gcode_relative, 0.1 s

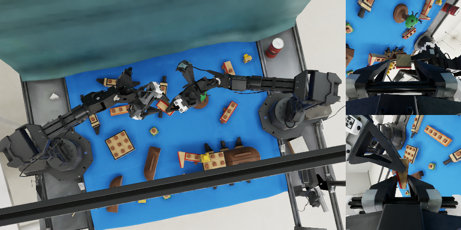R 67 11 253, -20 81 -54, 44 -42 -79, 18. L 91 44 257, -10 -67 -73, 41 -70 59, 54. Camera -193 47 1399, 20 -3 -98, -18 -98 0

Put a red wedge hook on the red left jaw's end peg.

T1 G91 G1 X0.0 Y0.0 Z0.0 A0.0 B0.0 C0.0 S0.0
T2 G91 G1 X0.0 Y0.0 Z0.0 A0.0 B0.0 C0.0 S50.9
